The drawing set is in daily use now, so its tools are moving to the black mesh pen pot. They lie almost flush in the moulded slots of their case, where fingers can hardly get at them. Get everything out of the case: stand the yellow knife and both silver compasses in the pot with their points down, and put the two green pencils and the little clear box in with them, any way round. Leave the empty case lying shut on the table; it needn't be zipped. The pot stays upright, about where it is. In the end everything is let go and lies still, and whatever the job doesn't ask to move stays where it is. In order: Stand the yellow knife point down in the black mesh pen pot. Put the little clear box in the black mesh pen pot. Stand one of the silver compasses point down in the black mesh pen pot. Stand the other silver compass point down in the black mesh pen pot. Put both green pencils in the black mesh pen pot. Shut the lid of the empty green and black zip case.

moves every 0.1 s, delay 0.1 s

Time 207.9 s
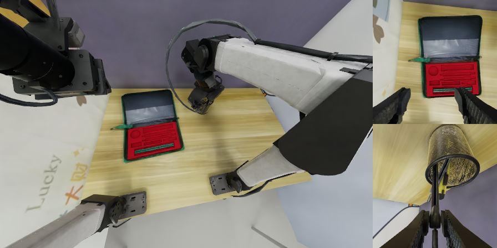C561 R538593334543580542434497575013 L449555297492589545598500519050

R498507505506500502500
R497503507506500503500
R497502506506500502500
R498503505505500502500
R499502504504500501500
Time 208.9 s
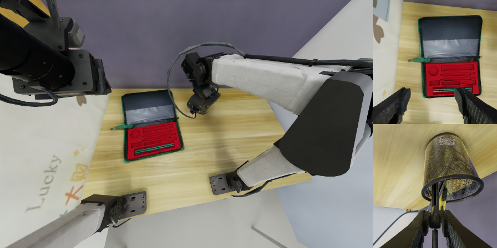C561 R538601335541579545434493574015 L449555297492589545598500519050

R499500503503500500507
R500499503
R500499502
hold
hold
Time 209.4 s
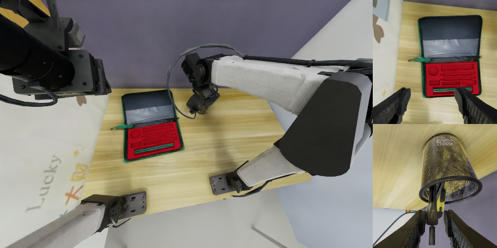C561 R538601335541579545434492574020 L449556297492589544598500519050

R500498501
R500498501
R500498500
hold
hold
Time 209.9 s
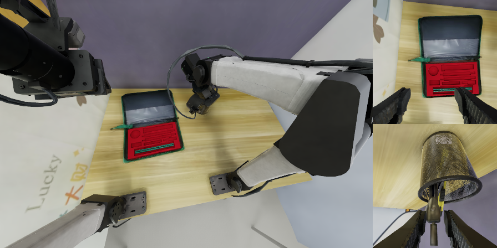C561 R538601335542578546434491574020 L449556297492589544598500519050

hold
R500498500
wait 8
R496490496
R493479492499501501500
R486473485498502503500
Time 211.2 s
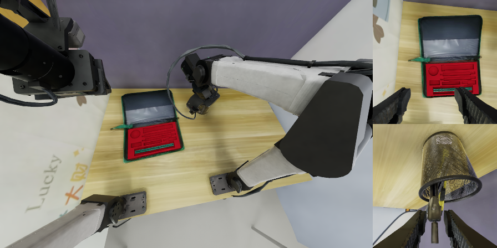C561 R537600334542578546433492574020 L449556297492589544598500519050

R482471482498504506500
R477482472494506510500
R474493464490508514500
R481500470490507512500
R479505469489508514500
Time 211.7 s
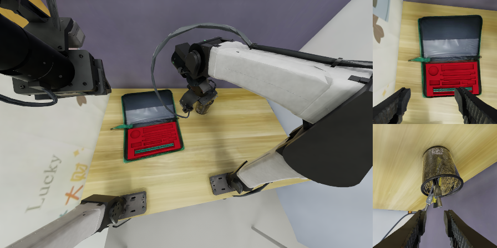C561 R528592326535584542437488576020 L449556297492589544598500519050

R476507468489509516500
R475506472490509515500
R471508470490509517500
R470510468489510518500
R473509471490509517500
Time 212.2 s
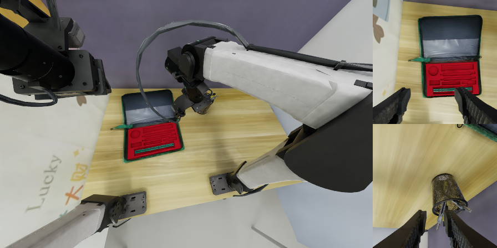C561 R519595317524592530445487583020 L449556297492589544598500519050

R472514468488509517500
R472518465487510518500
R474517470488509516500
R470517470489509517500
R466517471489510519500
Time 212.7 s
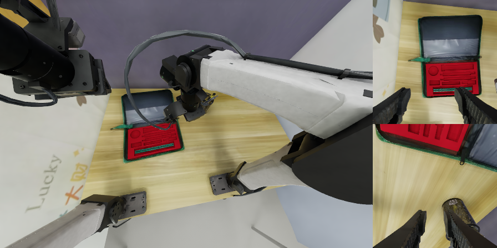C561 R511599306510598518455489588020 L449556297492589544598500519050

R470516474490508518500
R468518473489509519500
R465519473489510520500
R467516476490509518500
R466518475490508519500
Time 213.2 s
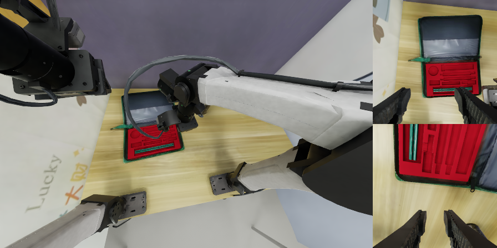C561 R502607294493600505465493593020 L449556297492589544598500519050

R466518477490509519500
R468519477490508518500
R469517482492507516500
R472514487494505514500
R476512490495504511500
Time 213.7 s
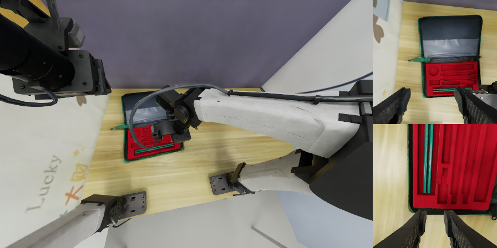C561 R496614287481598499472496596020 L449556297492589544598500519050

R479510492496503510500
R482509492496503508500
R485510492495502507500
R486509493495502506500
R488510493495502505500
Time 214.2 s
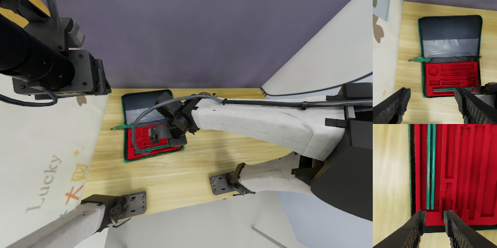C561 R492617285474597498475495597020 L449556297492589544598500519050

R488511492495501505500
R490511491495501504500
R491509493495501503500
R493508494495501503500
R494507495495500502500
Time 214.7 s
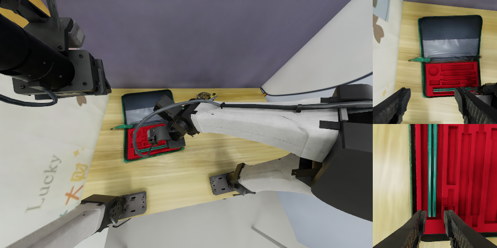C561 R490618284472596498476495597020 L449556297492589544598500519050

R495507495495500502500
R495507495495500502500
R495507495495500501500
R496506496496500501500
R498504497
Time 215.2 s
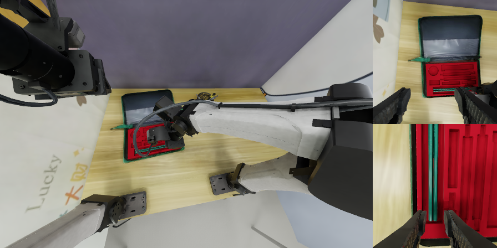C561 R489620283471596495476498597020 L449556297492589544598500519050

R498500499
hold
hold
hold
hold
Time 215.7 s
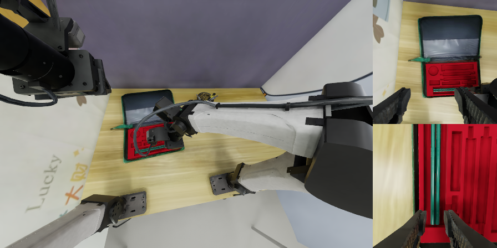C561 R489620283470595494476499597020 L449556297492589544598500519050

R498503500
R495507500
R493509499
R493509499
R494507500
R496507501
R498508500
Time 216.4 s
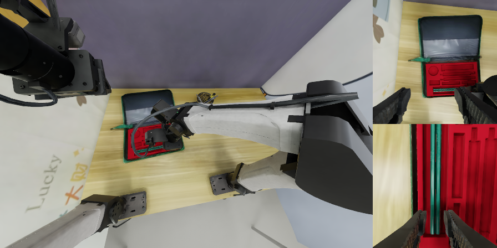C561 R487623282470595494476499597020 L449556297492589544598500519050

R500509500
R500508500
R500505501
R499503501
hold
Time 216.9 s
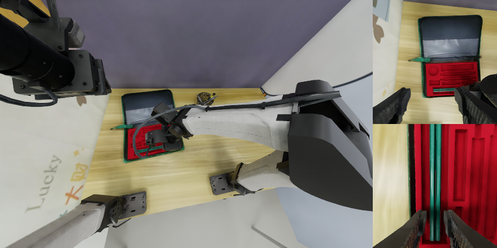C561 R486625282470595494476499597020 L449556297492589544598500519050

hold
R501502500
R501502500
R501502499
hold
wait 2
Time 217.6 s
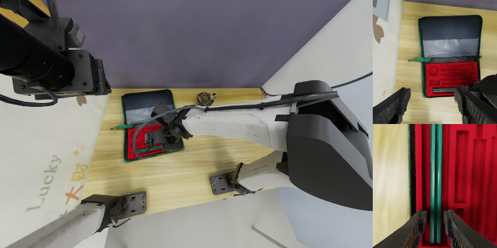C561 R486626282470595494476499597020 L449556297492589544598500519050

hold
hold
R501502501
R502505501
R502507501
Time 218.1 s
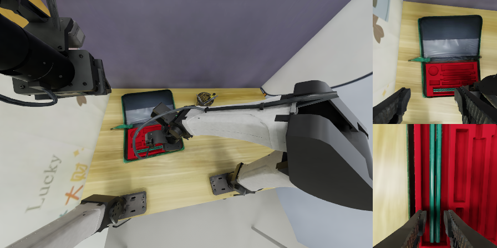C561 R487627282471595494476499597020 L449556297492589544598500519050

R501509501
R500507501
R500507501
R500506501500500500495
R501506501500500500495
